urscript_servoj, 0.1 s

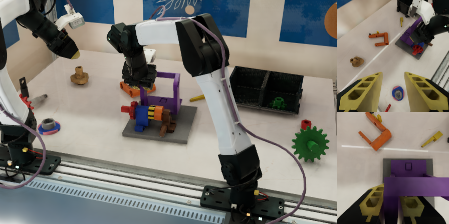R joints 56 120 102 -53 23 49, 317 54 117, 50 3 -87, 7 -100 0, 12. L joints 9 69 67 -63 34 50, 270 252 231, 45 -49 -74, -74 -67 0, 40. Camera -816 -344 756, 82 23 -52, 27 -96 0
servoj([0.9739, 2.0858, 1.7783, -0.9291, 0.4093, 0.8476]) # right
rq_move(223) # right
servoj([0.1601, 1.1980, 1.1688, -1.0916, 0.5976, 0.8727]) # left
rq_move(144) # left

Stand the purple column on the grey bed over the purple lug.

servoj([0.9715, 2.0889, 1.7492, -0.9017, 0.3970, 0.8496]) # right
rq_move(255) # right
rq_move(145) # left
